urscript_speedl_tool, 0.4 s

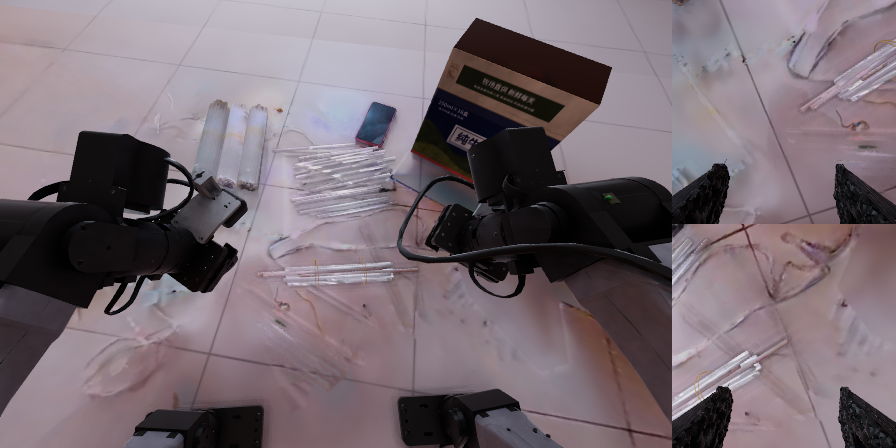R 205 413 153, 7 96 27, 86 8 -51, 62. L -179 408 139, 11 95 30, 84 7 -53, 62. Camera 590, 2 91 42, 100 -3 0

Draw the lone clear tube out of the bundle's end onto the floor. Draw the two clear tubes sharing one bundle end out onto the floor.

speedl(in_tool([-0.056, -0.015, 0.102, -0.16, -0.17, 0.59]), a=5) # right
rq_move(116) # right
speedl(in_tool([-0.001, 0.051, 0.114, -0.18, -0.13, 0.57]), a=5) # left
rq_move(115) # left
